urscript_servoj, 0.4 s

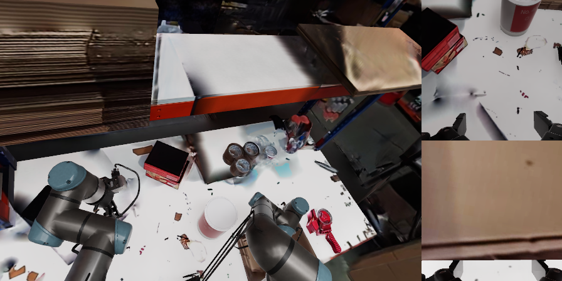R joints -149 -114 -113 -43 90 -54, 160 -715 11, 0 0 -100, 9 100 0, 88. L joints 57 -108 113 -106 -107 -124, 377 6 314, 0 -35 -94, -100 0 0, 88. Camera 46 17 1204, 46 -40 -79, -36 -90 25
servoj([-2.6073, -1.9883, -1.9673, -0.7554, 1.5663, -0.9469]) # right
rq_move(0) # right
servoj([1.0012, -1.8763, 1.9674, -1.8583, -1.8657, -2.1670]) # left
rq_move(0) # left

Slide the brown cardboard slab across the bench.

servoj([-2.6130, -1.9851, -1.9719, -0.7533, 1.5651, -0.9515]) # right
